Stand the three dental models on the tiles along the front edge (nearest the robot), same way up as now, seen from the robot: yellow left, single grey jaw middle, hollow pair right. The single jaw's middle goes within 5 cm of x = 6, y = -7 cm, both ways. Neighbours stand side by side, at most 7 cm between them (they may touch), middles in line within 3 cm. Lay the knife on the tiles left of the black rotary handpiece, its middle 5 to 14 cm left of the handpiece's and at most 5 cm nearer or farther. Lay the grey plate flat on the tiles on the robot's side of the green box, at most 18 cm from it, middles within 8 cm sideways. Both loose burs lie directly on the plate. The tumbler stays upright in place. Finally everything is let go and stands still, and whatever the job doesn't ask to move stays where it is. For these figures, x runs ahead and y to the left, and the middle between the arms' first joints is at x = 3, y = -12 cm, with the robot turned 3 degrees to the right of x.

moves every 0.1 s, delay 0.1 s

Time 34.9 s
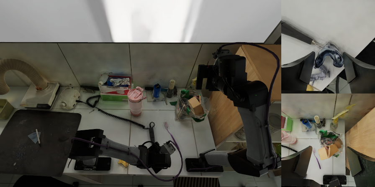C555 R574636362502556583600499498087 L522733300544583533554504416069

L512495496501502493490
L510495496501502495490
L509495496501501496490
L508495496501501496490
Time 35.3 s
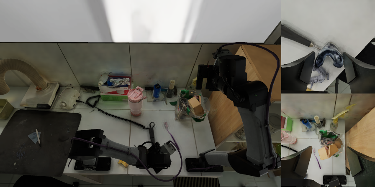C555 R574636362502556583600499498087 L523733300547582532554502416069

L508495496501501496490
L508495496501501496490
L508495496501501496490
L508495496501501496490
L508495496501501496490
L508495496501501496490
L508495496501501496490
L507495496501501496490
L507495496501501496490
L508496495501501496490
L509497493501501496490
L509498492501501497490
L510499491501501497490
L510499492500501497490
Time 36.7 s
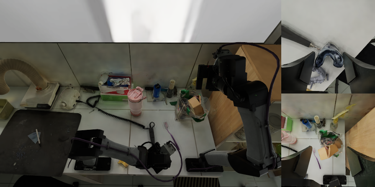C555 R574636362502556583600499498087 L524733300548581533554503416069

L510499492500501497490
L509499492499501497490
L509499492499501497490
L509499492499501497490
L509499492499501497490
L509499492499501497490
L509499492500501497490
L509499492499501497490
L509499492499501497490
L509499492
L508499492
L508499492
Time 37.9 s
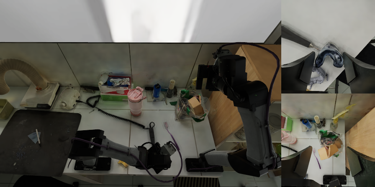C555 R574636362502556583600499498087 L524733299548581533554503416069

L504498497500501499490
L499498501500500500490
L499498501500500500519
L499498500500500500519
L500497499500501500515
L506489499500500497500
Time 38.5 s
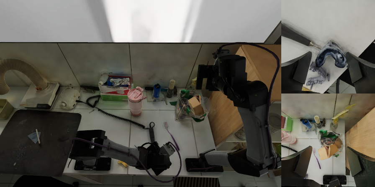C555 R574636362502556583600499498087 L522736299546583533553504416086

L508486499500500496500
L508485499500500496500
L498477500501500501500
L488469501501500506500
L487450504499493505500
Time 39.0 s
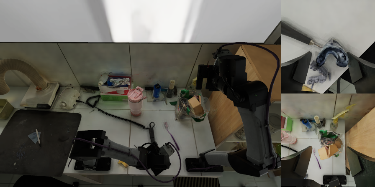C555 R574636362502556583600499498087 L520736299543584533553506415086

L490436506496485502500
L495436519493473499500
L496444532491463499500
L493463543489456502500
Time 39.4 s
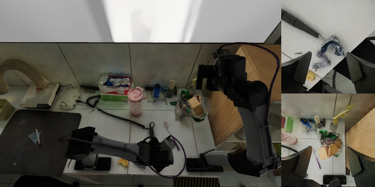C555 R574636362502556583600499498087 L521719302537586535564503423086

L491477544489454504500
L491495542488453506471
L491504541487453506471
L496513542489457503483
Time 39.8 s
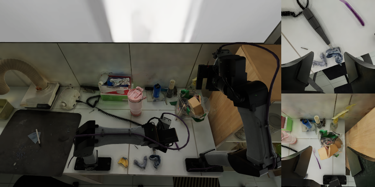C555 R574636362502556583600499498087 L521712318519590539591498460067

L502518544491460500500
L499526531493471502500
L496529519495481504500
L497518506497490503500
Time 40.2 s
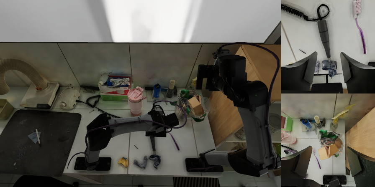C555 R574636362502556583600499498087 L519720332502594535600499496058

L499508501498494501500
L501502500499496500500
hold
hold
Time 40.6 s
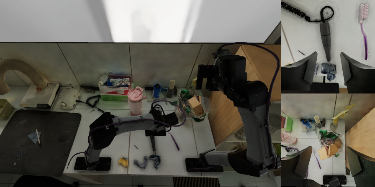C555 R574636362502556583600499498087 L519722333499594534600501501058

hold
hold
hold
hold
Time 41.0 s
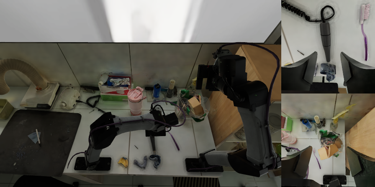C555 R574636362502556583600499498087 L519723333498594533600501503058

L500498500
hold
hold
hold
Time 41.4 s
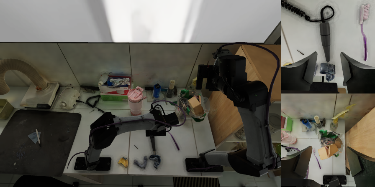C555 R574636362502556583600499498087 L519723333498594533600501503058

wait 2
L501505507501496497500
L503511514502492495500
L502521513502493495500
L501531511502495496500
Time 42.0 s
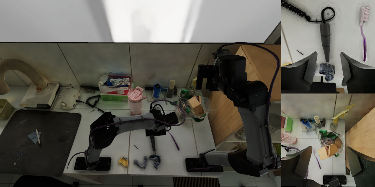C555 R574636362502556583600499498087 L519723334498594533600500506058

L498537505501497499500
L498537502500499500500
L497530502500499500500
L496525502500499500500
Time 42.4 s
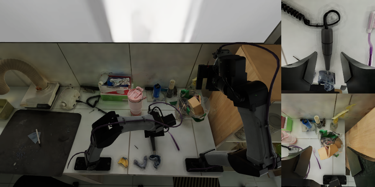C555 R574636362502556583600499498087 L517732335496594533600501509058

L498517502
L499512503
L499509503
L499508502
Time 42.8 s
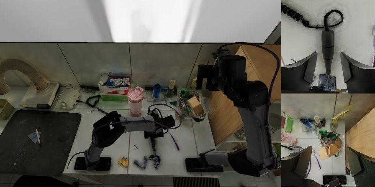C555 R574636362502556583600499498087 L517735335495594532600502509058

L498509502
L498509502
L498507501501499500460
L500504501501500499460
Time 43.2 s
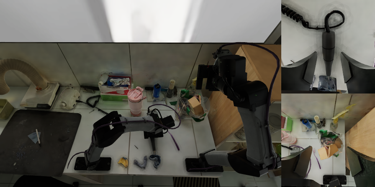C555 R574636362502556583600499498087 L517737335495594533600502509050

L501502501501500499470
L500501501501500500486
L499501500500500501486
L499501500500500501486
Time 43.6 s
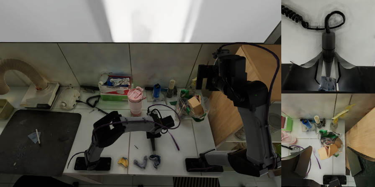C555 R574636362502556583600499498087 L517737335496594532600501510026

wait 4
L499498504
L500495507
L502492513501499500490
L504488518
L508486525501497500490
L510485529501497500490
L510485528501497501490
L509486524501498501490
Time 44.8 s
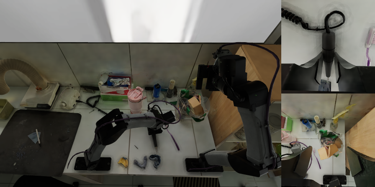C555 R574636362502556583600499498087 L519737342495595532599500515026

L507489518
L505491515501500501490
L503493511
L503495510
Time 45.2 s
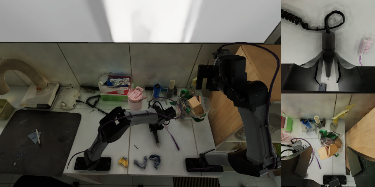C555 R574636362502556583600499498087 L521737346493595531598501518026

L503497509
L503498509
L503498509
L503499509
L503499509
L503499508
L502499508
L502499508
L502499508
L501499507
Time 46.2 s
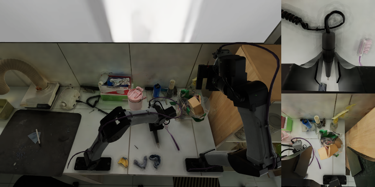C555 R574636362502556583600499498087 L521737347493595531598502518026

L501499505
L500499503
L500499503
L500499503
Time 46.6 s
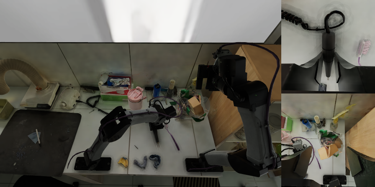C555 R574636362502556583600499498087 L521737347493595531599502517026

L500499503
L500499503
L500499503
L500499503
L500499502
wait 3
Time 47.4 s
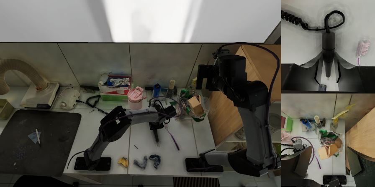C555 R574636362502556583600499498087 L521737348493594532599502517026

hold
L500499499500500500528
L500499499500500500528
L500499498500500500522
L502497495
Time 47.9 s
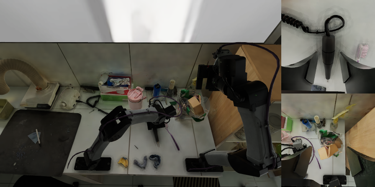C555 R574636362502556583600499498087 L521738350492594534598502518053

L503497493
L503497493
L502497494
L497488492497500501500
L493478489496500503500
L492465489496501504500
L493454490498501505500
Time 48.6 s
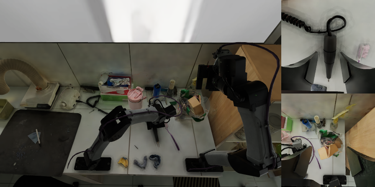C555 R574636362502556583600499498087 L520736350490594533598504518053

L488443490503506506500
L481434489507510508500
L465429485509513509500
L454425485509515509500
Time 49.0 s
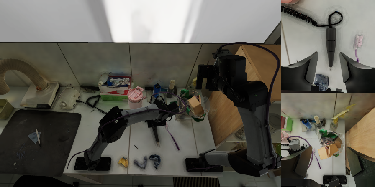C555 R574636362502556583600499498087 L519724348488593536599507513053

L435435488505512507484
L418451489500509508484
L406472492494505510490
L403482497491502509500
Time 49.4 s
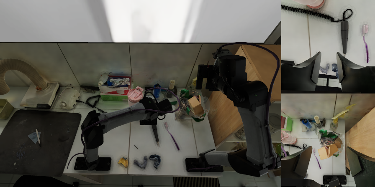C555 R574636362502556583600499498087 L504704344491590542600508504038

L404491497489501506500
L406494494487503503500
L409496493487503500500
L412498493488504498500
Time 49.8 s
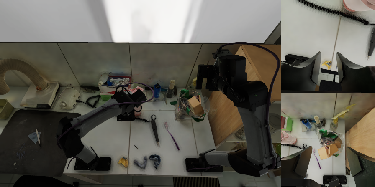C555 R574636362502556583600499498087 L473700347485593535599512509038

L415502492490504497500
L420504491491504496500
L426505492494504496500
L431506495496505496500
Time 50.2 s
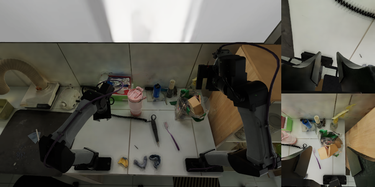C555 R574636362502556583600499498087 L443700346484596525598512517038

L433507495497505496500
L434507498500505496500
L432506499502503496500
L429506499503502497500
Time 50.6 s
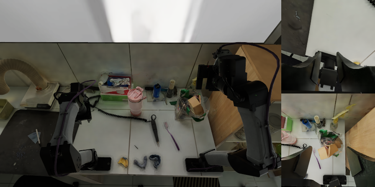C555 R574636362502556583600499498087 L417702343484597518596511526038

L425506500504501497500
L421504503505500498500
L417500506507499500500
L415499508509499501500
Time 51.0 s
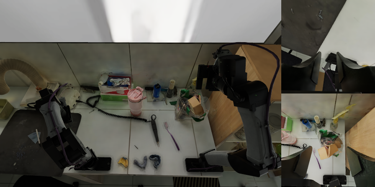C555 R574636362502556583600499498087 L392705338487598513592508537038

L415504507508499501500
L415509506507499500500
L417518506507499499500
L418524506506498499500
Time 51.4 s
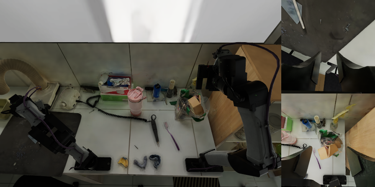C555 R574636362502556583600499498087 L364708336487598513589505546038

L426531506506499499500
L432534507506499500500
L452534506505500500500
L467533504505500499500
